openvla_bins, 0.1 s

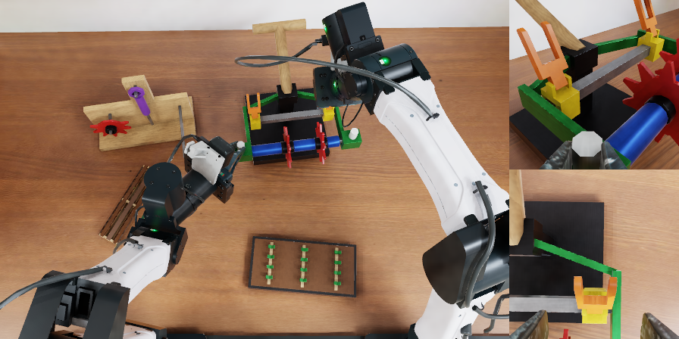R 146 -150 778, -5 -12 99, 99 -12 3, 46. L -33 -37 797, 64 -62 45, 76 60 -25, 13. Camera 881, -2 -37 -93

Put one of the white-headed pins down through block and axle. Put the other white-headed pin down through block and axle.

128 128 128 128 128 128 127 128 128 128 129 128 128 85
